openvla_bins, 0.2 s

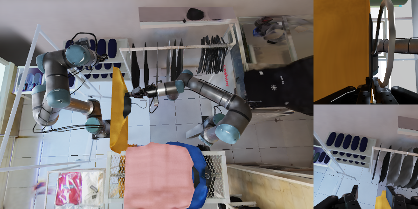R -322 -242 925, -9 -19 98, 98 -22 5, 53. L -167 -55 965, -99 15 -2, -2 -28 -96, 7. Camera 1492, 0 -26 -96

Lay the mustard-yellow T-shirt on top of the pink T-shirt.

128 128 128 128 128 128 153 113 161 119 127 130 128 0
